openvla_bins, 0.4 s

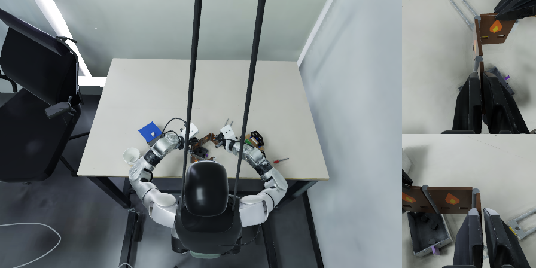R 73 17 1066, -58 -33 74, 77 -51 37, 4. L -15 30 1045, 62 -2 78, 55 72 -42, 4. Camera 1019, 2 -51 -86

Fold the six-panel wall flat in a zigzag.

110 116 135 132 99 80 0 131 130 127 128 149 163 0
